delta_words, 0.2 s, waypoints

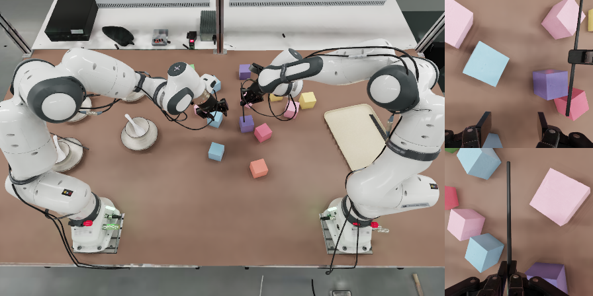R 103 998 749, -51 86 -1, 86 51 2, 5. L -11 972 657, 41 91 6, 91 -41 9, 58. Camera 1119, 0 89 45, 100 0 0

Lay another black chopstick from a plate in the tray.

R right 70 up 10 near 20 ccw 2 tipright 2 close 5 L left 70 near 20 tipnear 1 ccw 5 tipleft 1 close 1
